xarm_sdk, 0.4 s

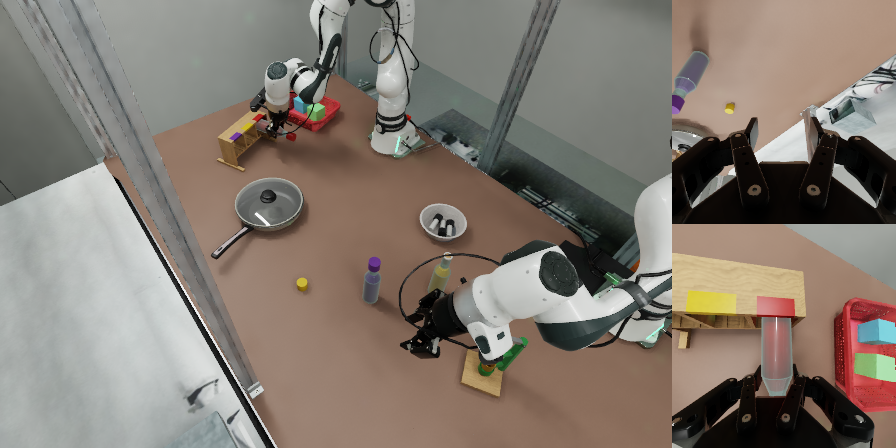R 384 -795 94, -8 -33 -94, -91 -37 21, 51. L 676 244 319, 30 -41 -86, 81 59 1, 59. Camera 1019 443 1100, -39 -52 -76, -80 61 0
right.set_servo_cartesian([383.9, -794.9, 93.9, 167.5, -15.4, -64.4])
right.set_gripper_position(489)
left.set_servo_cartesian([676.2, 244.3, 319.2, 179.5, 30.6, 125.8])
left.set_gripper_position(563)

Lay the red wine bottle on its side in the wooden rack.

right.set_servo_cartesian([406.4, -836.9, 82.1, 167.6, -14.2, -64.3])
right.set_gripper_position(99)
left.set_servo_cartesian([676.5, 244.2, 319.3, 179.5, 30.6, 125.8])
left.set_gripper_position(554)
